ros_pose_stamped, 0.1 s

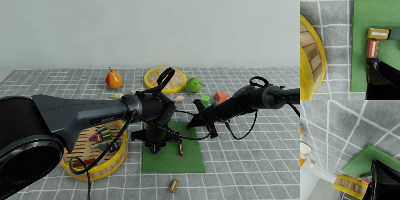R 382 -130 19, 10 60 -79, -89 -30 -34, 0. L 294 7 25, 8 1 -100, -1 -100 -1, 14. Camera 4 27 507, 73 -1 -68, -1 -100 0
right_pose: {position: {x: 0.3818, y: -0.1301, z: 0.0193}, orientation: {x: -0.796, y: 0.512, z: 0.128, w: 0.295}}
right_gripper: {position: 0.0000}
left_pose: {position: {x: 0.2942, y: 0.0067, z: 0.0246}, orientation: {x: -0.999, y: 0.006, z: -0.040, w: 0.005}}
left_gripper: {position: 0.0145}

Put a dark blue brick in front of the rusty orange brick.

left_pose: {position: {x: 0.2951, y: 0.0106, z: 0.0208}, orientation: {x: -0.999, y: 0.005, z: -0.036, w: 0.009}}
left_gripper: {position: 0.0087}
